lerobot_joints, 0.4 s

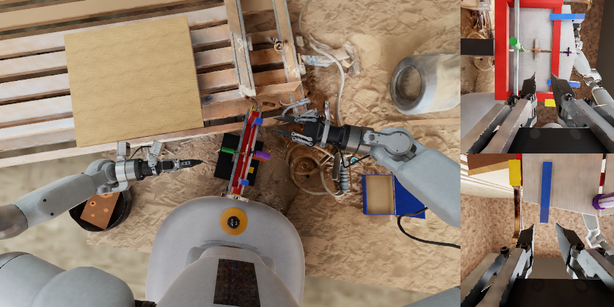R joints 32 29 -100 96 -107 -31 41, 418 -69 478, 10 97 -22, -99 11 0, 28. L joints 30 -17 59 -94 -116 21 58, 289 139 375, 26 -96 -6, 1 -6 100, 19. Camera 258 37 1233, 8 1 -100, 13 -99 0
{"right_j1.pos": 32.4, "right_j2.pos": 28.6, "right_j3.pos": -100.5, "right_j4.pos": 96.3, "right_j5.pos": -106.6, "right_j6.pos": -31.3, "right_j7.pos": 40.5, "right_grip.pos": 30, "left_j1.pos": 29.9, "left_j2.pos": -16.7, "left_j3.pos": 58.5, "left_j4.pos": -93.6, "left_j5.pos": -116.3, "left_j6.pos": 20.5, "left_j7.pos": 57.7, "left_grip.pos": 21}

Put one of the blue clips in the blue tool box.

{"right_j1.pos": 30.7, "right_j2.pos": 32.8, "right_j3.pos": -99.8, "right_j4.pos": 96.5, "right_j5.pos": -107.0, "right_j6.pos": -31.1, "right_j7.pos": 36.0, "right_grip.pos": 30, "left_j1.pos": 29.9, "left_j2.pos": -16.7, "left_j3.pos": 58.5, "left_j4.pos": -93.6, "left_j5.pos": -116.3, "left_j6.pos": 20.5, "left_j7.pos": 57.7, "left_grip.pos": 22}
